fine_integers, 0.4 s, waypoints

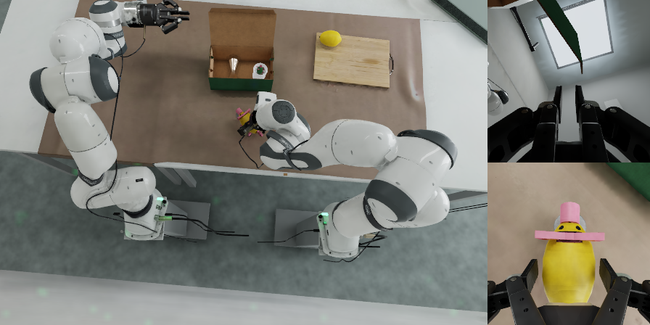R 327 -2 61, 26 29 -92, 73 -68 -1, 77. L 657 266 240, 1 -100 7, 95 3 30, 18. Camera -141 -8 1182, 26 1 -97, 8 -100 1
32658,-181,6065,-26824,-11647,-5393,7672,65735,26581,24028,12733,9478,-10032,1774

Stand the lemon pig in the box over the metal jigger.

32659,-181,6065,-26820,-11657,-5395,7709,67613,27665,24418,11542,9448,-10906,1842
